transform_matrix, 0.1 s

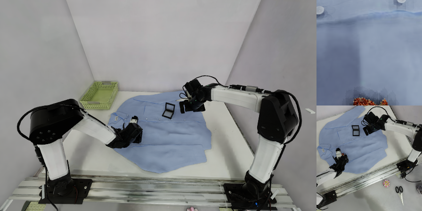R 398 -180 125, 48 8 -88, -17 98 -1, 93. L 304 143 5, 75 -11 -65, -14 -99 0, 59. Camera -172 4 652, 75 1 -66, 2 -100 2
right matrix: -0.862 -0.174 0.476 0.398 -0.155 0.985 0.079 -0.180 -0.483 -0.006 -0.876 0.125; gripper: 0.093
left matrix: 0.645 -0.145 0.750 0.304 -0.093 -0.989 -0.111 0.143 0.758 0.002 -0.652 0.005; gripper: 0.059

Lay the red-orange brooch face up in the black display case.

left matrix: 0.646 -0.129 0.752 0.303 -0.090 -0.992 -0.093 0.148 0.758 -0.008 -0.653 0.003; gripper: 0.048
